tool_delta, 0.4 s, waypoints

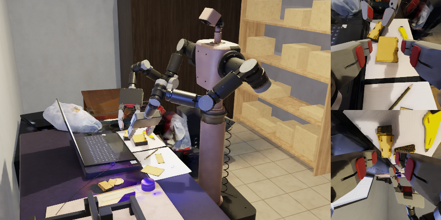R -227 798 1866, -6 71 -71, 100 -2 -9, 61. L -154 799 1781, -26 70 66, 94 3 34, 92. Camera 859, 0 34 94, 100 0 0

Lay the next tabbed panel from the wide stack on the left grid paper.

R500500500500500500502 L500500500500500500499
